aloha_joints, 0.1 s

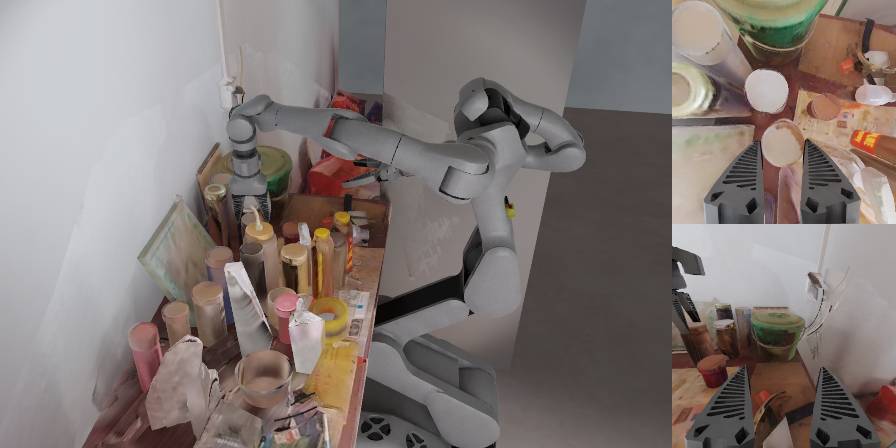R joints -144 1 9 -165 8 -23 -7, 350 -317 179, 92 -17 -36, -16 -98 7, 119. L joints -35 -9 128 -38 -62 44 -69, 601 -30 167, 1 -11 -99, -99 -16 1, 74. Camera 124 1501 1234, 12 -82 -56, -99 -15 0
[-0.614, -0.158, 2.241, -0.669, -1.076, 0.760, -1.202, 0.62, -2.519, 0.010, 0.156, -2.884, 0.132, -0.398, -0.129, 0.99]

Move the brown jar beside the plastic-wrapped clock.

[-0.609, -0.158, 2.242, -0.668, -1.075, 0.761, -1.192, 0.58, -2.519, 0.010, 0.156, -2.884, 0.132, -0.398, -0.129, 0.99]
